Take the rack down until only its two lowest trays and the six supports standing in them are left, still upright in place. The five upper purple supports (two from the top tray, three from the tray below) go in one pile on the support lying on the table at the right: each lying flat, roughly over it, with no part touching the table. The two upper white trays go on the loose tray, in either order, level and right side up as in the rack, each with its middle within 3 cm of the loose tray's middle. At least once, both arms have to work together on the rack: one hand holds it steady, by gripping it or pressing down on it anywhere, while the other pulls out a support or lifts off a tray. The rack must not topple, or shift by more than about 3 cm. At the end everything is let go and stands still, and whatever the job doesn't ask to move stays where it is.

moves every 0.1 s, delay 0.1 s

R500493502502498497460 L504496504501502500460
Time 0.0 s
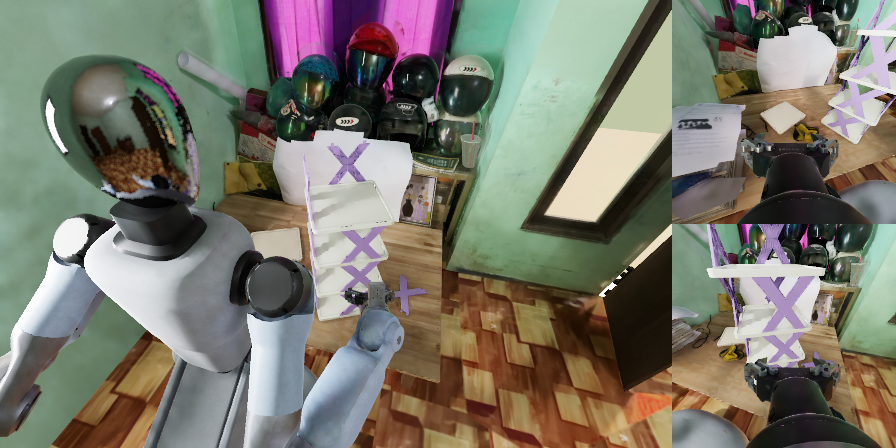C541 R523689394501557582600500499103e474649255 L366694436543561567585499447104e334652296

R500485503504497494460 L508493509502503500460
R501470506507493488462e513480488 L519484520506507499460e472501521
R501458509509490484481e518477486 L527477529508510499460e463504532
R502452512510489480492 L534473534510514500460
R503447515512489479500 L539467540511515499460
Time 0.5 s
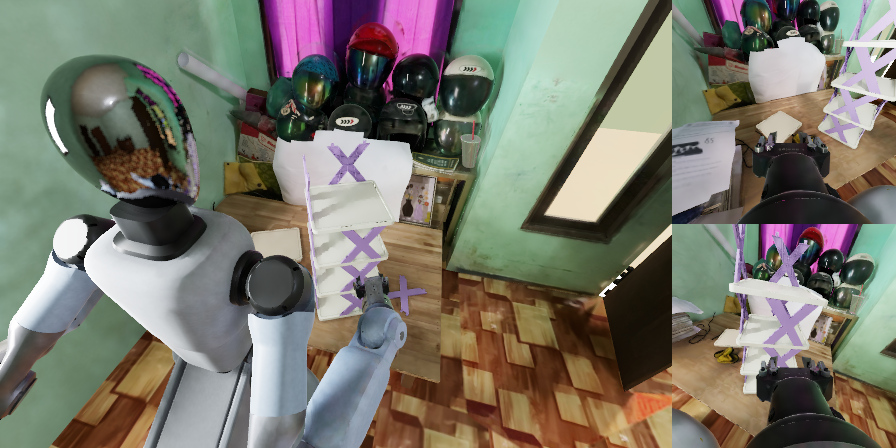C541 R524672399501544590596475511056e479645253 L376685447553553567576505436036e324654309

R504446518512489478500 L541465540511515499465
R506446521513489477500e527505506 L541463539512515499478e469510567
R507446525513489477500e536509511 L542462536511516499493e469502570
R511449527512491478500 L542463535510516501500
R513450532512491477500 L544461532510515501500
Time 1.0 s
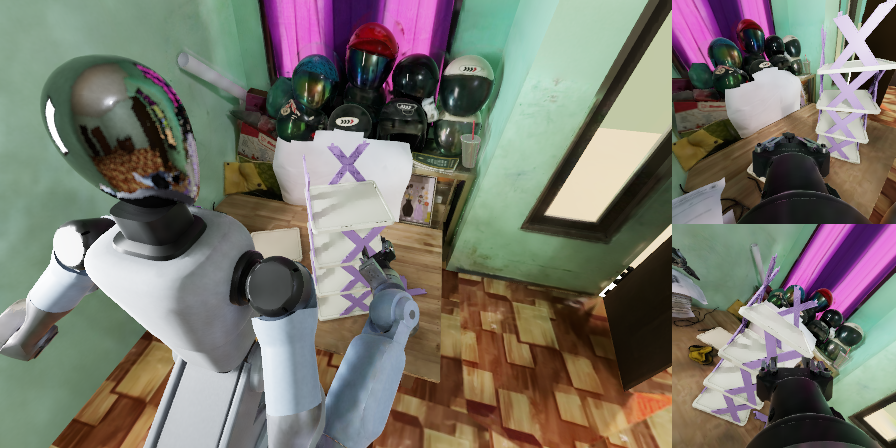C541 R526647409496525597577439518056e491647256 L396668464570541559558517420000e311659338

R514451534512491477500 L545459530510515501500
R515453538511491477500 L546458526510516501500e489484575
R516456540511491476500 L546457524510515502500e494479575
R515461543510491476500 L546458520509514503500
R515465545509491477500 L548455516508515503500
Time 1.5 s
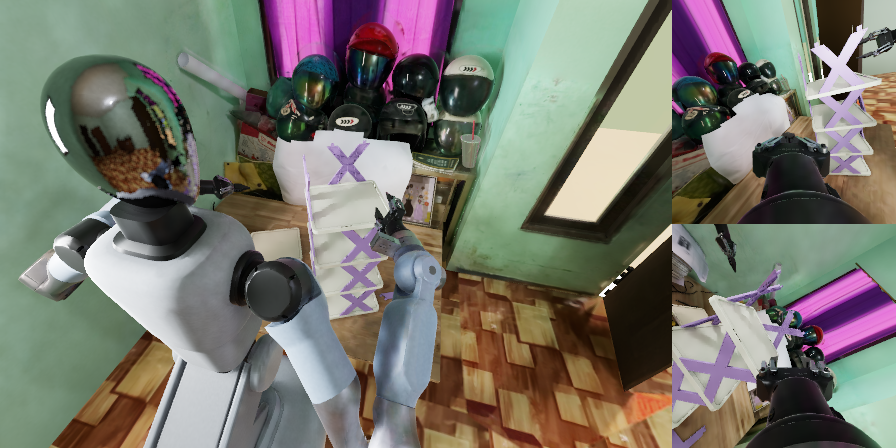C541 R533621430485507599536407512056e523646274 L422645478584533542531534411000e308653379

R513469546508491476500 L548454514508514504500
R513473546506491476500 L549453512509514504500
R510479545504490476500 L552454506508514505500
R509483544504490476500 L551455504508513506500e537471563
R505490540502490476500 L552455499508513507500e540465559
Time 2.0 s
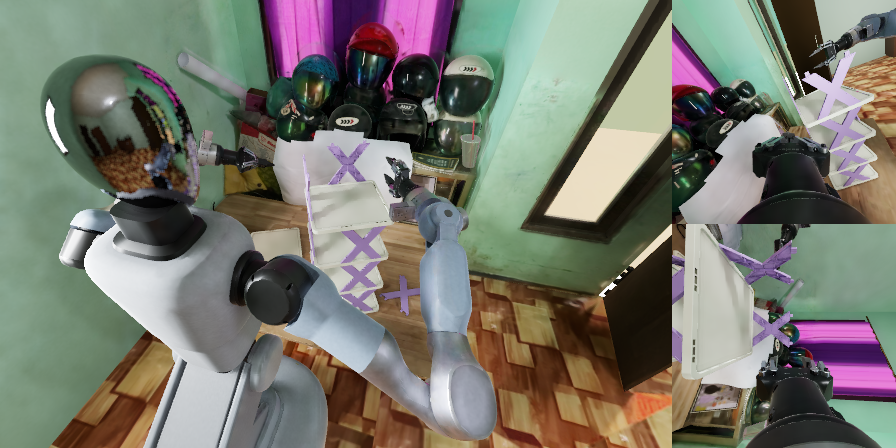C541 R535607454468506594490401502056e549623295 L448623481590537524504547412000e323644412

R501495538500489475500 L552457496508513509500
R496499534499489475500 L554459491508512510500
R495504530498489475500 L554461489508511511500
R488511525496488476500 L556468482508512513500
R485514523496489476500 L557473479509511515500
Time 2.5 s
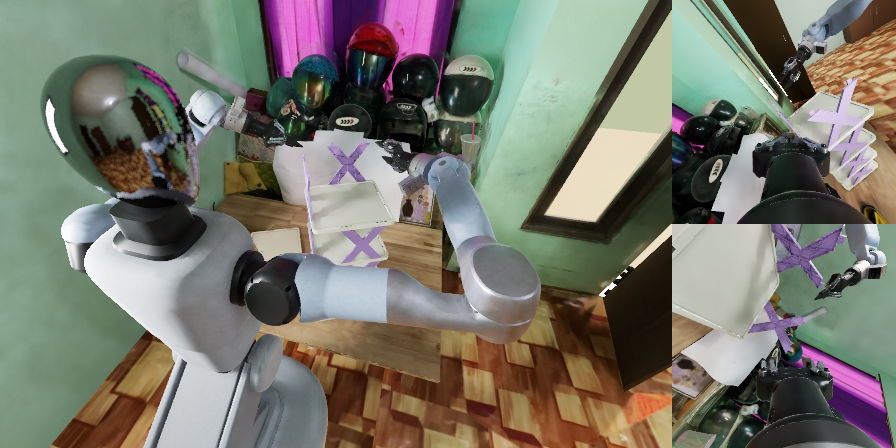C541 R530606470454525585447415496056e557582315 L475605475585552510474556421000e347621436

R479515519497488476500 L555486476511510519500
R474516516496487477500e485457539 L553497473513510521500e554428513
R477515515498489482500e485464534 L545519475514509522500e546437504
R482515514499492486500 L536537479516507523500
R493512508499497493500 L526554487515505521500
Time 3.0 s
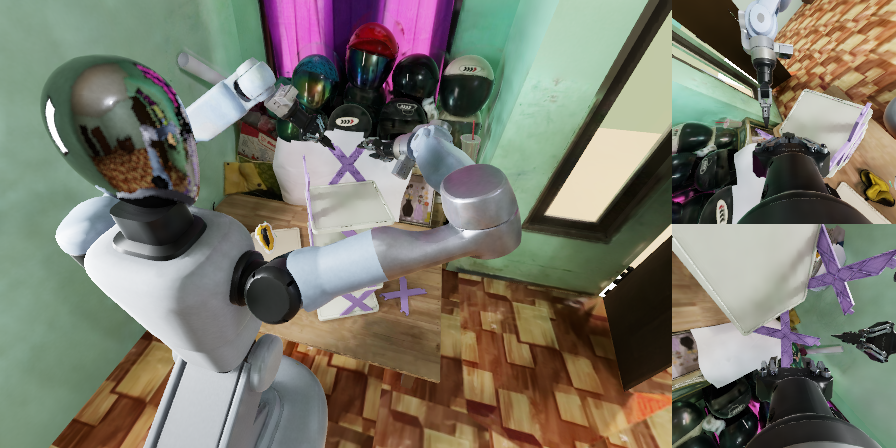C541 R519613478451546574421440485056e552563332 L500609462562577513441556442000e372595443

R497503503 L520560490513505518500
L513564499511504514500e520491497
Re495491503 L512563503509504511500e517495497
Re494489503 L508548507506503508500
L508534505503503505500
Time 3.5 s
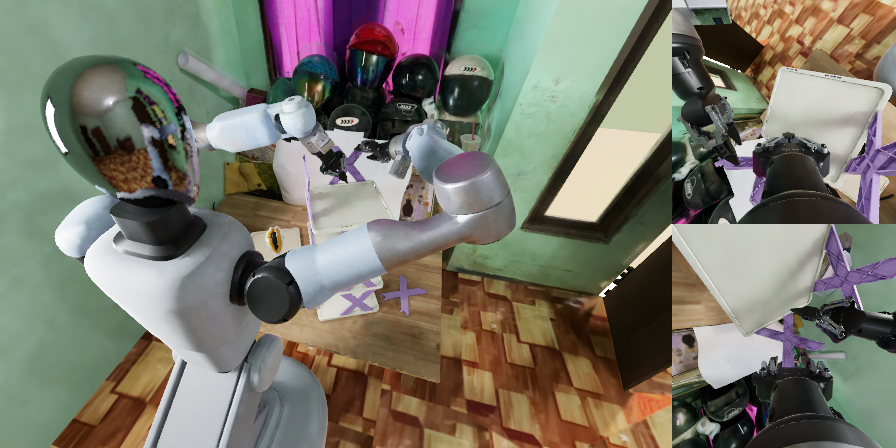C541 R518614479451547574421441484056e550560335 L509638460545586523425550458000e385589442

L504516505
L501507502
hold
hold
hold
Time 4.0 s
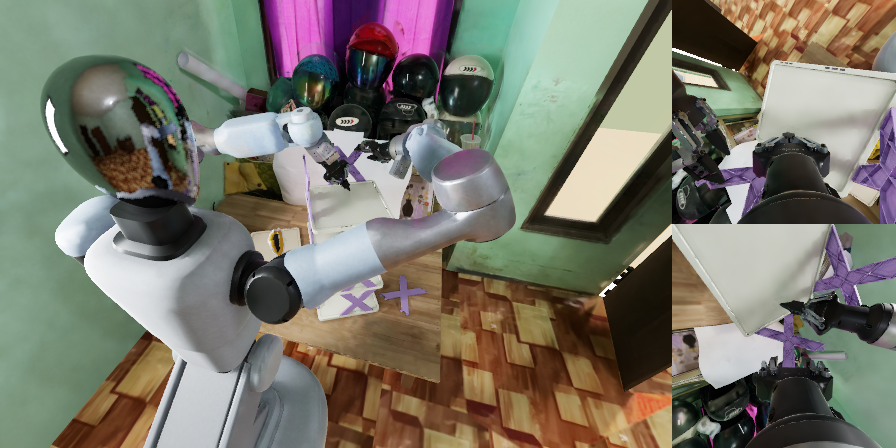C541 R518614479451547574421441484056e549559336 L510642461543587524423550459000e387591442

hold
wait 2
R497504506 L501504500
R493508511499500501500 L501508499
R490512514 L501512498
R490511515 L501513498
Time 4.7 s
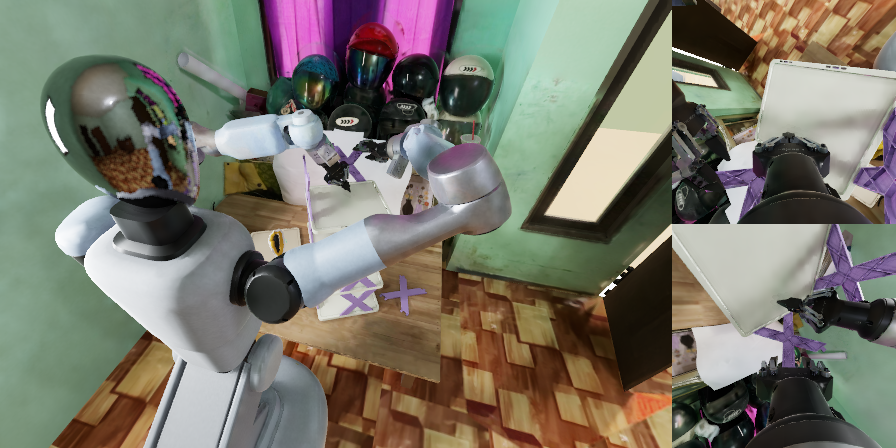C541 R516616483451547573421440485056e548557339 L510645462543587524424550459000e388592442

R493508510 L500512497e498498500
R496506505e495494508 L500509497e498496500
R499503503499501500460e495494505 L499504500
R500502501499500500460 L498503501
R500501500500500500460 L498502500
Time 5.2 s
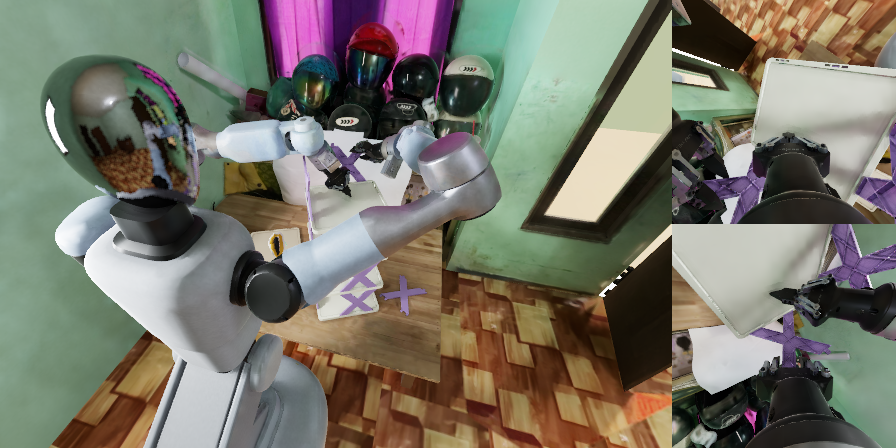C541 R514618486451547573421440486031e546556344 L511648461544587524424550459000e388592442

R499501500500500500469 L498502500
R499498500500500500469 L498502499
R499495500500500500469 L498502499
R499490500 L498502499
R499485500e494490499 L498502500e498493500
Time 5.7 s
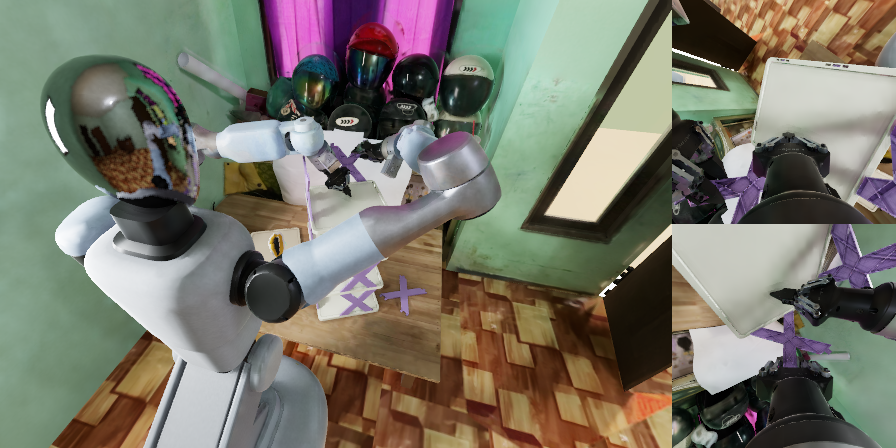C541 R514618486451548573421440486031e546555344 L511648461544587524424550459000e388592442

R499481501e493489499 L498502501e498493499
R499478502 L497503502
R501491501 L499502500
R500497500 L499502500
L499502500
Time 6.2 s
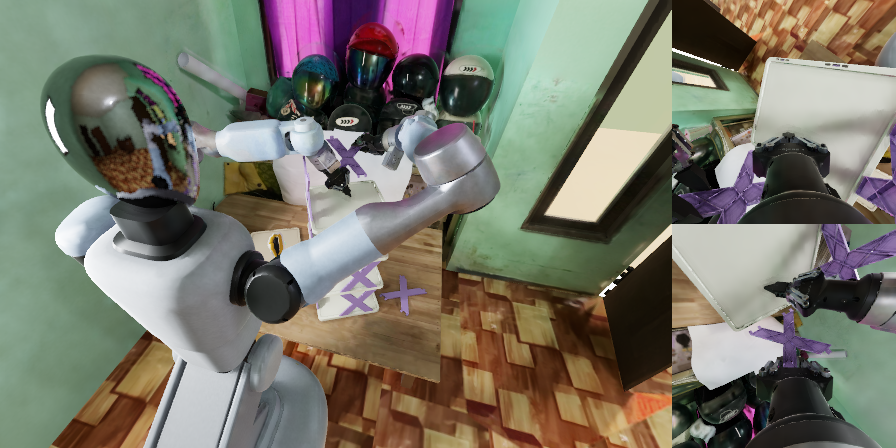C541 R514612486451547573421440485031e544552343 L511649461544587524424550459000e387591442

hold
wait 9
R509493494499503502490 L496493498
R517486488498506505490 L493485496
R536483482498512510490 L489463493
R550486478497517514490 L488444490501501497500
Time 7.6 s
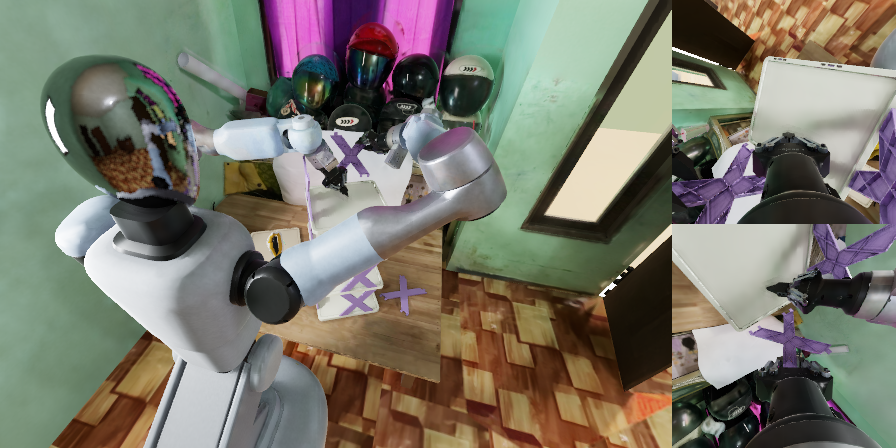C541 R521607482454545577425434495031e546554336 L507645459541588523423547458000e384587442

R559495476497519516490 L488430489501501496500
R558500477497519517490 L486430487501502497500
R558511478497520518490 L482429487502503496528e477458489
R556516480499520518490 L477431487502503495528e470459487
R552526480499519519490 L465442487503504494522
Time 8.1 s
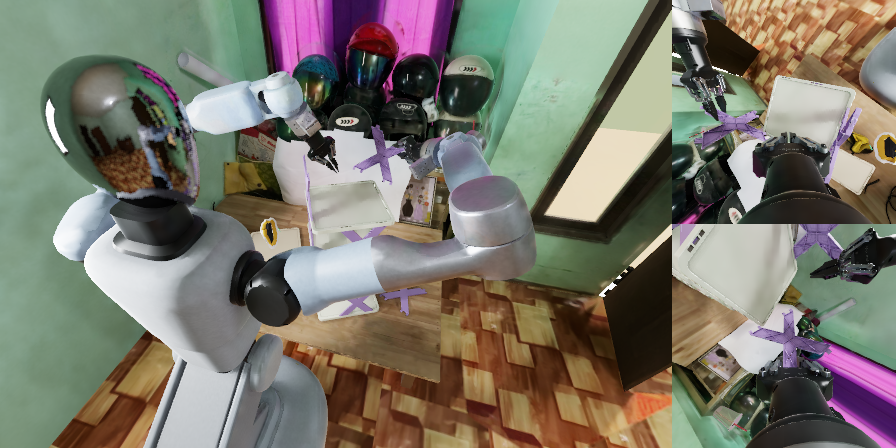C541 R552609471472537588454414521031e552565318 L496613454546586522424551460022e370575439

R549532481499519519490 L456453482503506492507
R545540482498519519490 L447479479503508489500
R540545482498518519490 L444498477504509487500e414526486
R534551483498517519490e505537484 L447526478504509488500e415540480
R530555484498516519490e504530489 L454539481506508488500
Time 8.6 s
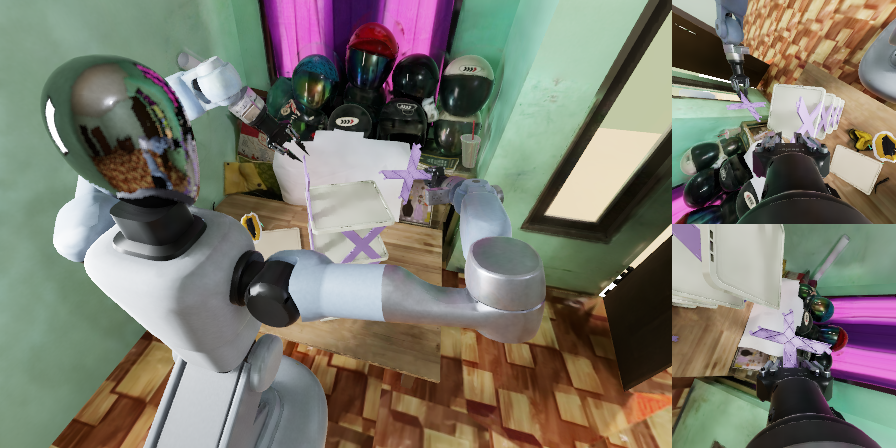C541 R573627462489533594492406532031e556580307 L472605447562576520430565470028e341578433

R523558485498515518490 L468555482505508489500
R521560486497515517490 L479560485504508490500
R514564487496514518490 L498564489503508492500e474547482
R512565487496513517490 L513563495502506493500e493543495
R509566487495513516490 L521547495500505495500
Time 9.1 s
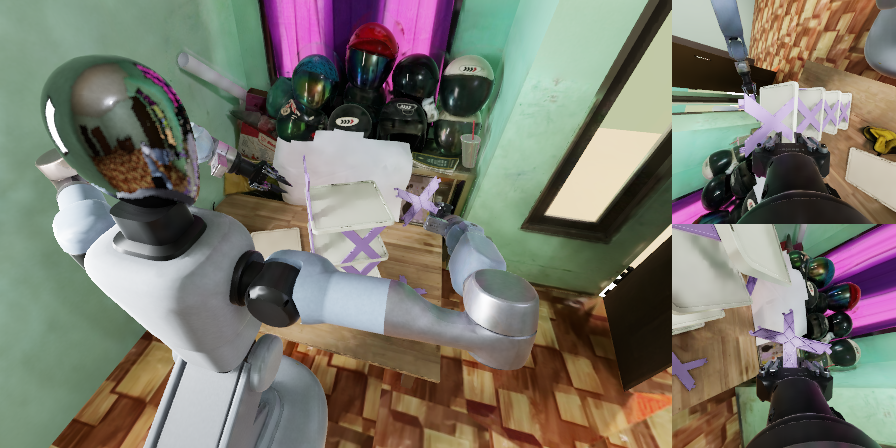C541 R584661455504537593536413533031e557597305 L462636445577560519441580487028e315602422

R507567487494513516490 L522531497499503498500
R503567488494511517490 L516510500
R502566488494511517490 L507500500
R501565489493511516490 L503495502
R499564491493511516490e489551502 L503494501
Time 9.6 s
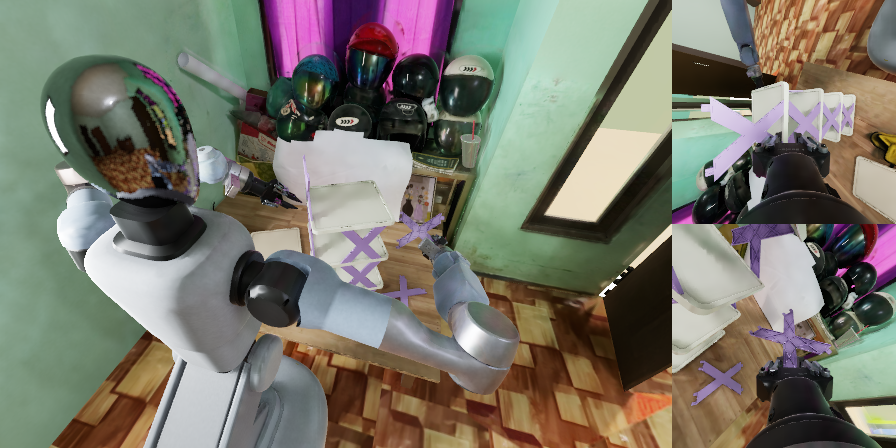C541 R585695449510550586567433532031e556618305 L467645444578560516441580488028e318608424

R498564491492511516490e487551504 L503494500
R497564490492511516490 L503495500
R497562492492511517490 L503495500
R495564491491511517490 L502497500
R495564491490511517490 L501498500
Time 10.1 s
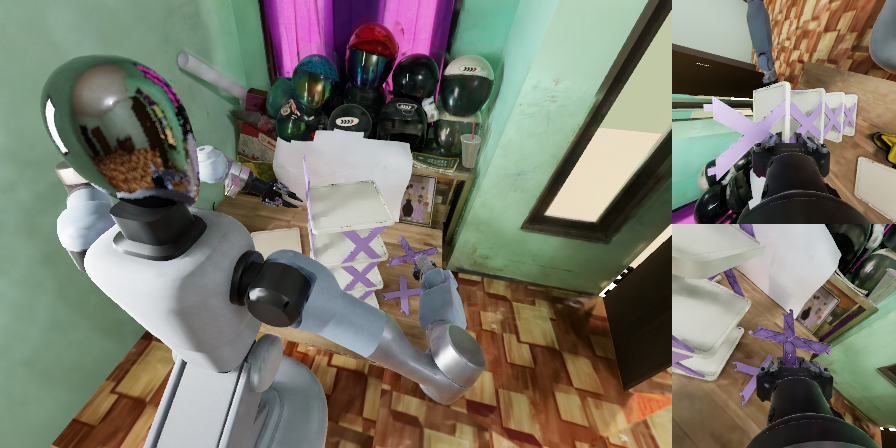C541 R581729444507566575589462525031e549641310 L468644444579559516442580488028e318608424

R494564491489511518490
R495564491489512518490e481537528
R496565491489512518490e479536533
R498558493491511515490
R503550494493509510490
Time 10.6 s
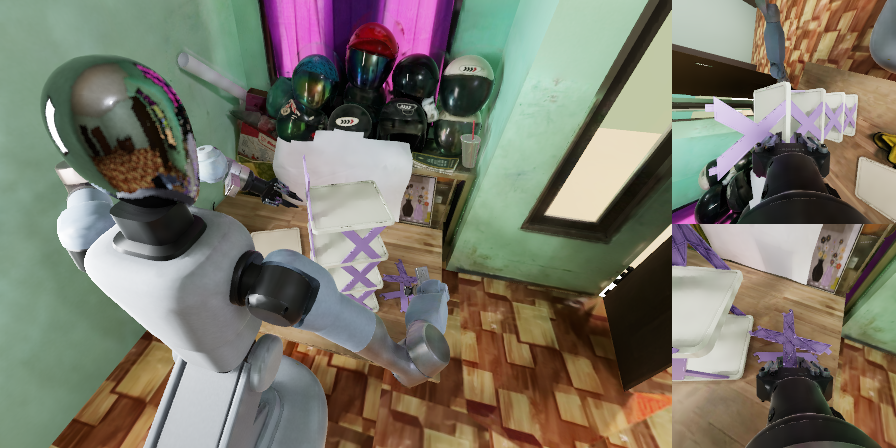C541 R576760441496579561599497511031e541657323 L468644444579559516442581488028e318608424

R504540495496505505490
R504533496498502501490
R505520496
R502511496
R502504497
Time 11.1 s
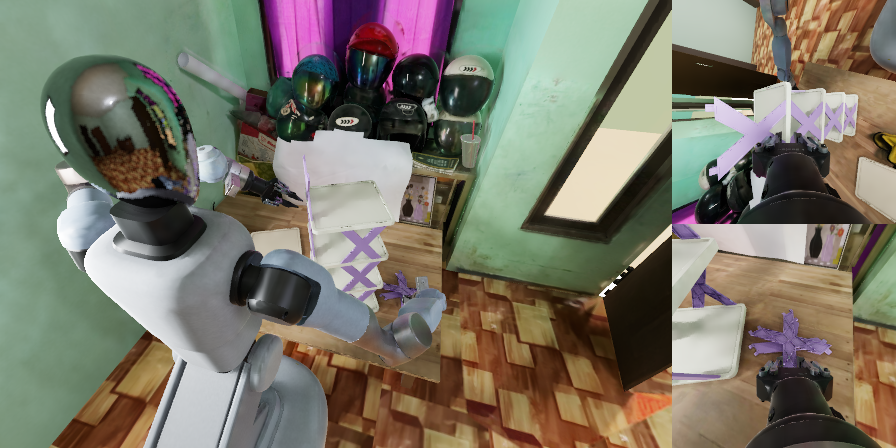C541 R577773440495581559600501507031e536663334 L468644444579559516442581488028e318608424

R500502498
R500502499
R500502499
R500502499
hold
hold
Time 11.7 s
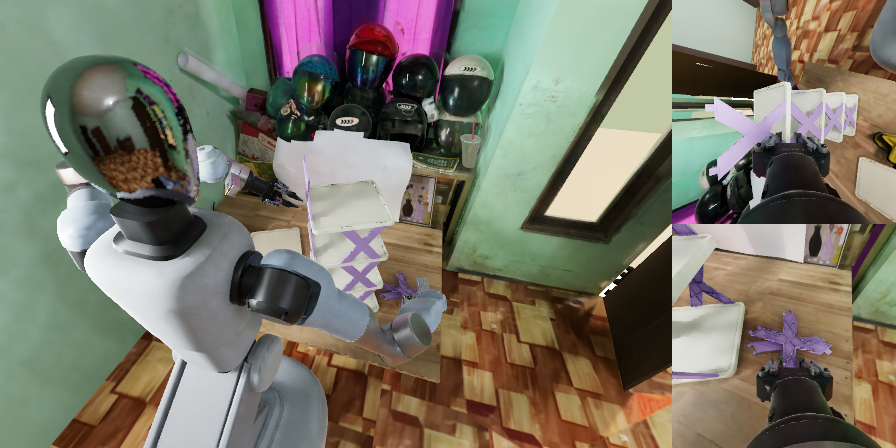C541 R577774440495581559600501507031e536663335 L468644444579559516442581488028e319608425

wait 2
R500499500500500500525 L504503500
R500499500500500500525 L509506500
R500499500500500500522 L513512500
R501499499500500500507 L515515500
R501488495 L512513501
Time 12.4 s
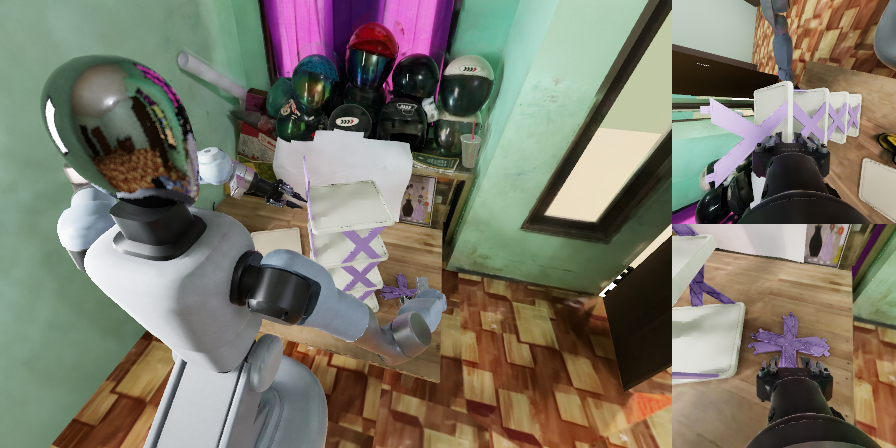C541 R577774440495581559600501507055e537662332 L473646444579559517442581488028e322609427

R501478492 L510511501
R501466488500497500500 L506508501
R498459485499493500500 L504507500
R500449478497488501500 L501505501
R497441476496485503500 L500504500
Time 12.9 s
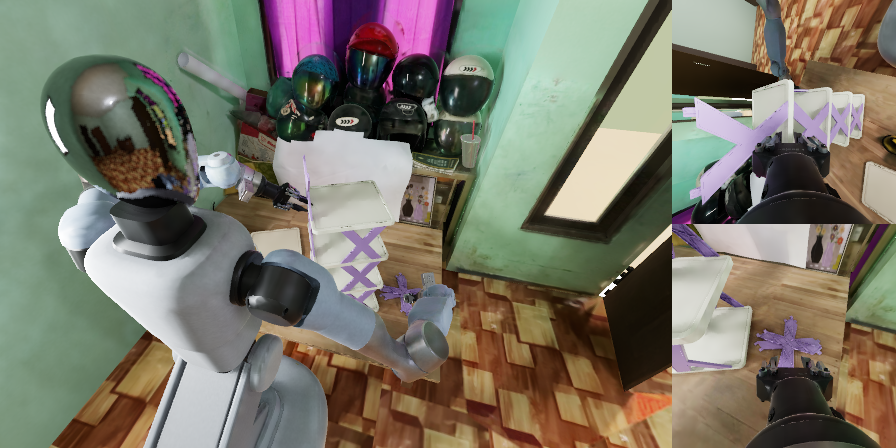C541 R577757431489583555599503516055e544652321 L476649445579559516442581488028e326611430

R499437477496485502500 L499503500
R496438480497485502500 L499503500
R494437484498485501500e515464485 L499503500500500500472
R494435488498486499500e512465487 L499503500500500500472
R491434493499487498500 L500501500500500500483
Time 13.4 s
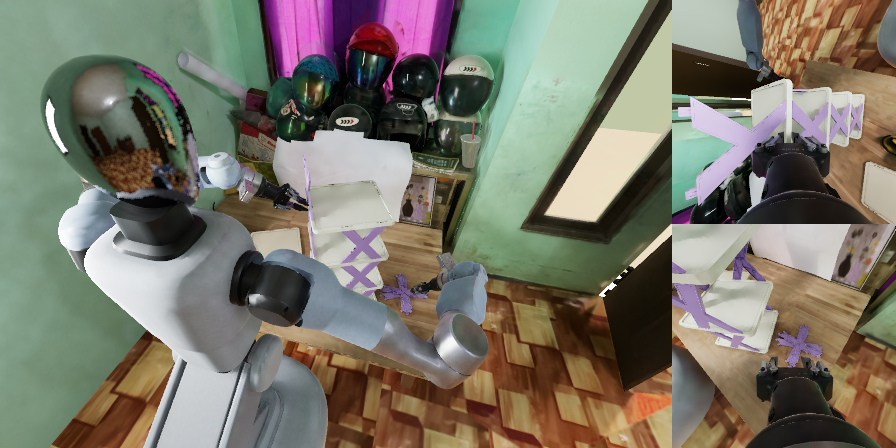C541 R576724421473585545591507541055e554631312 L476649445579559516442581488017e326611430

R489434495500487497500 L500500499500500500484
R486434498501487496500 L500500500500500500484
R485434501502488496500 L500500500500500500484
R481434504504488495500
R480435505504489494500
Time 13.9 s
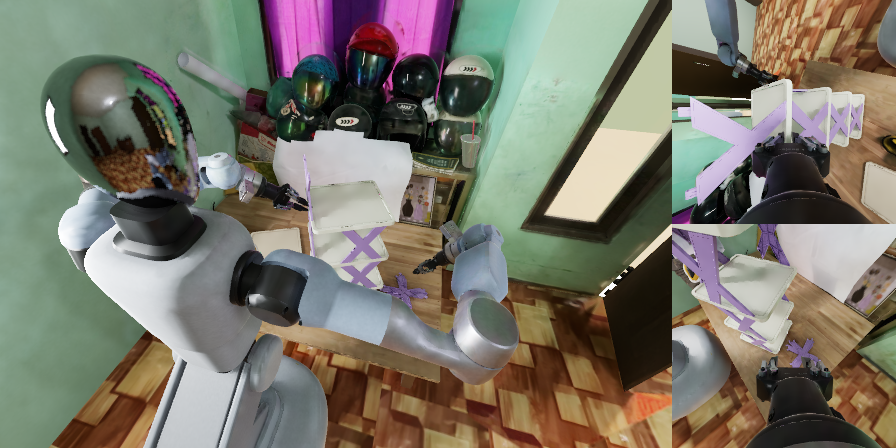C541 R570690419470586540580500560055e557610307 L476649445579559516442581488017e326611430

R476438504504489493500
R473439506505489492500
R471441506505489491500
R467441507506489491500
R465442508506489491500e490460493
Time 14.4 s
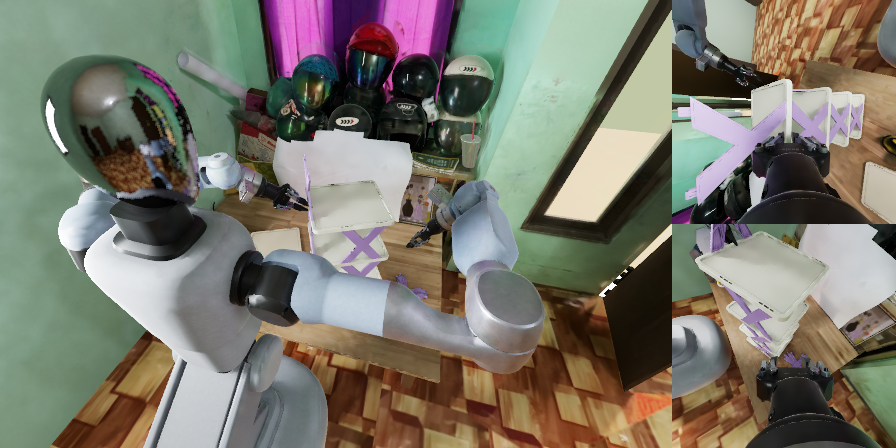C541 R557659422474587542567484573055e556589302 L476650445579559516442581488017e326611430

R463443508507488491500e490466494
R460447507507488490500
R457448507507489490500
R453449507507488489500
R450452505507488489500
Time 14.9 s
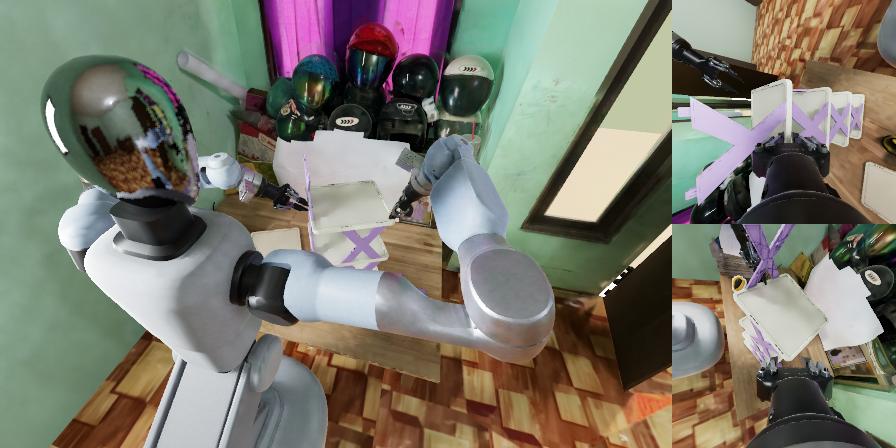C541 R537630426481585549547464581055e551574299 L476650445579559516442581488017e326611430

R447457503506488489500
R446460503506487489500
R443465502506486489500
R442469502506486488500
R439475500506486488500
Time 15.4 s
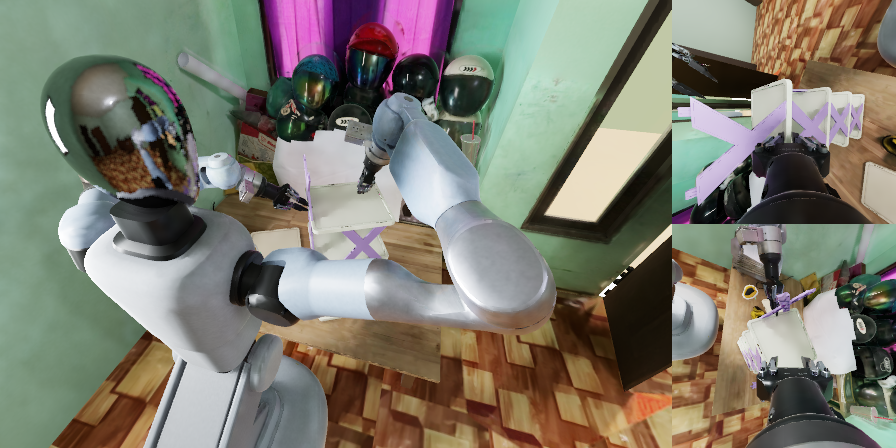C541 R512611427485583554522449583055e546561300 L476650445579559516442581488017e326611430

R437479500505486488500
R436490501504485488500
R437498503503485488500
R455511505501489491500
R474517509501492494500
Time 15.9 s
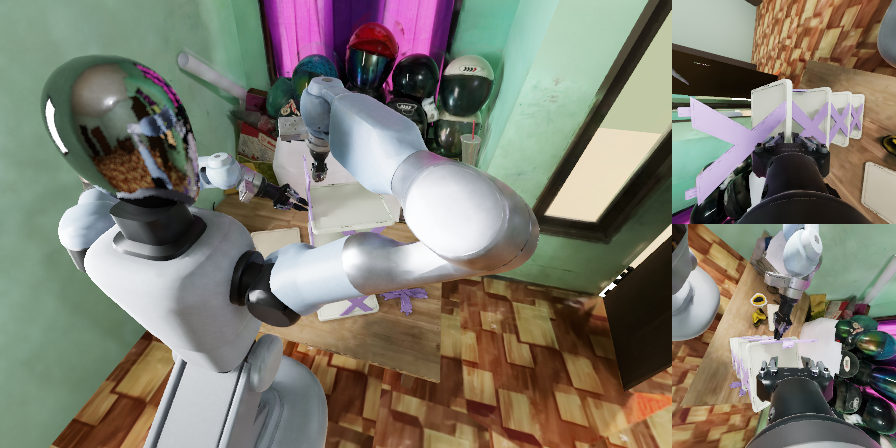C541 R479604430489580558488441580055e536544307 L476650445579559516442581488017e326611430

R489514505500496498500
R496506500
R499500500
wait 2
R499507505
R499513510499501501500
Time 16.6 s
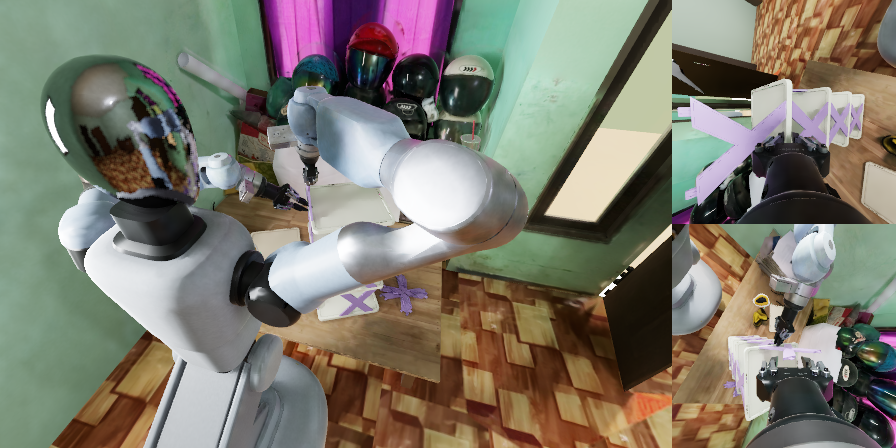C541 R476608432488580558484440579055e534540312 L476650445579559516442581488017e326611430

R499519510
R498518511
R499513507
R500508503
R500504502500500500460
